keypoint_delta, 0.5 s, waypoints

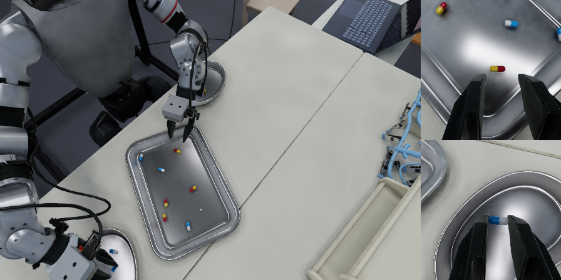R -194 512 -25, 61 72 -32, -48 2 -88, 18. L -80 515 269, -23 72 -65, -95 -2 31, 30. Camera 563, 0 89 45, 100 -1 0

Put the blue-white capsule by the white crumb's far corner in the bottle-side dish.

R500521501496500493500500502 L499522491496499501505498498
